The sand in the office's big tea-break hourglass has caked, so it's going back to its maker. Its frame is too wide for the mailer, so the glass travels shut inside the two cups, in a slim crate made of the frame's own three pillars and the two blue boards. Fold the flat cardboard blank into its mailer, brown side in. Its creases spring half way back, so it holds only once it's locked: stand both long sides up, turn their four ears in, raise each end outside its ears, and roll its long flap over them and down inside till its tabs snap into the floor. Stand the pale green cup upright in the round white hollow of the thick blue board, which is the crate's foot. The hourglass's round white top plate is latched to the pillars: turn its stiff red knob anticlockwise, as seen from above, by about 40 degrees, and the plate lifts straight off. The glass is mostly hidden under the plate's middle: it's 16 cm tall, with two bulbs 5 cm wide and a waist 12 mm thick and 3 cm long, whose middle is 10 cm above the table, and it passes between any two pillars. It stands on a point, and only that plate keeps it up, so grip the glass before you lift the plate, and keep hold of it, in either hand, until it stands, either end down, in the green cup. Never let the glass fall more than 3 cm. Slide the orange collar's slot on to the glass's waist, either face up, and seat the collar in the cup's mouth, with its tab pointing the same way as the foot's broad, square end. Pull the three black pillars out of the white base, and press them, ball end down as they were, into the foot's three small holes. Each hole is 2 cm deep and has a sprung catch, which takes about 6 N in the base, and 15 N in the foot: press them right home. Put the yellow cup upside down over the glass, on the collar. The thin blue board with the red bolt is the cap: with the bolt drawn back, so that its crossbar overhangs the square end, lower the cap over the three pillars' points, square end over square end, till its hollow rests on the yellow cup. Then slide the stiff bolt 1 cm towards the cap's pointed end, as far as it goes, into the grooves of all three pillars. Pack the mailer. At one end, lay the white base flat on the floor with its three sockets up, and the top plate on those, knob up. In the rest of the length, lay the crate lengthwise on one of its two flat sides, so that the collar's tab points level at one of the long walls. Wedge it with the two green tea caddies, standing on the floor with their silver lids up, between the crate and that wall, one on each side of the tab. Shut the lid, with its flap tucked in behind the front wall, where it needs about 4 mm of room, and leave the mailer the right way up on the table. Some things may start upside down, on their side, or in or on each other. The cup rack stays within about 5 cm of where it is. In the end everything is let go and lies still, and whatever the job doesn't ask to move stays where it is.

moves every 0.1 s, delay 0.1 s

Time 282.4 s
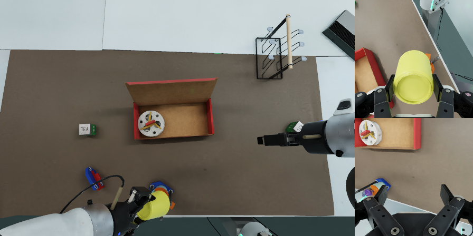C583 R574638247468595498595532505088e603582129 L485643197542590491458510410063e403591096

R522501504500499483500 L505513478505504517490
R519501504500499484500 L504514480504504515490
R514501504500499485500 L503514483504504515490
R511501504500499486500 L501513487504504514490
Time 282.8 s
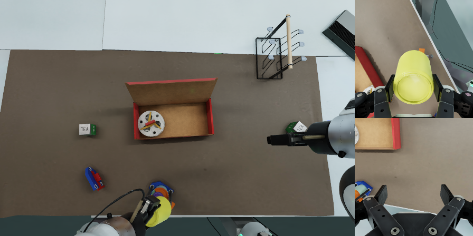C583 R582638247485599500599515505088e602582129 L487648192527596493452507412063e405592095

R508502504500499487500 L500511491504503513490
R506502504499499488500 L500509493503503512490
R503502504499499492500 L500506496502502509490
R499502504499498495500 L500506497502502510490
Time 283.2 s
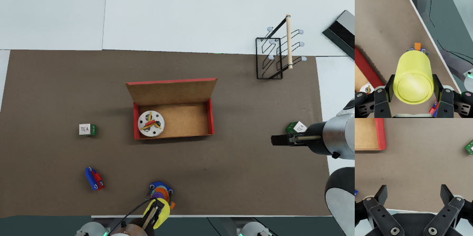C583 R586638247498600501600502505088e601582129 L487651190515599497448505415063e407592094

R498502504 L500507498502503512490
R497503504 L501509498502504513490
R496503504 L503508498502504512490
R496503504 L505505499500502508490
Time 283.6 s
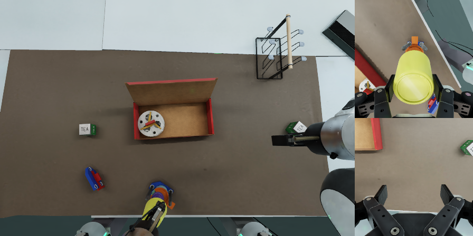C583 R586638247500600501600500505088e601582129 L486654189504600501445503417063e409592094

R496503504 L504502500499501505490
R497502504 L503500501498500503490
R499502504 L503500500
R500501503 L503501500
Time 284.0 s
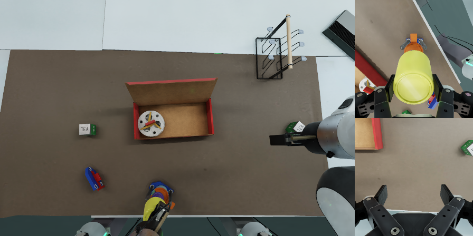C583 R585639248500600500600500506088e601582130 L486654189501600501444502417063e410592095

L504501499
L504501499
L503500500
hold
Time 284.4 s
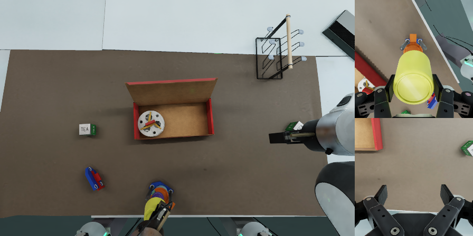C583 R585639249500600499600500506088e601582132 L487654189499600500444500417063e411592097

hold
hold
hold
hold
